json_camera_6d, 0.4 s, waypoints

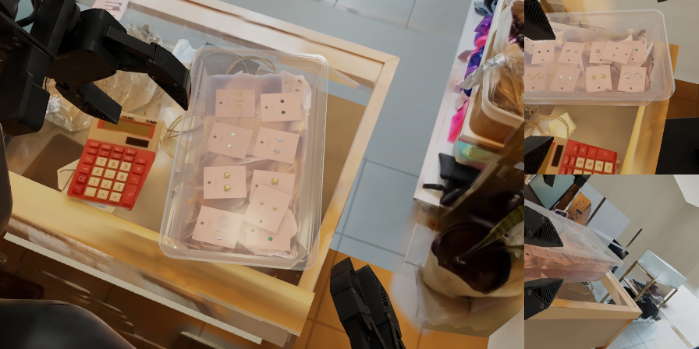R 109 119 635, -23 -78 58, 66 32 68, 37. L -130 -76 672, 45 43 78, -89 11 45, 103. Camera 731, 1 -43 -90
{"right": {"position": [0.109, 0.119, 0.635], "rotation": [0.717, -0.544, -0.437, 0.657, 0.316, 0.684], "gripper": 0.037}, "left": {"position": [-0.130, -0.076, 0.672], "rotation": [-0.108, 0.896, -0.431, -0.887, 0.109, 0.449], "gripper": 0.103}}

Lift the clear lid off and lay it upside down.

{"right": {"position": [0.044, 0.135, 0.640], "rotation": [0.958, -0.180, -0.224, 0.282, 0.443, 0.851], "gripper": 0.036}, "left": {"position": [-0.130, -0.076, 0.672], "rotation": [-0.108, 0.896, -0.430, -0.887, 0.109, 0.449], "gripper": 0.103}}
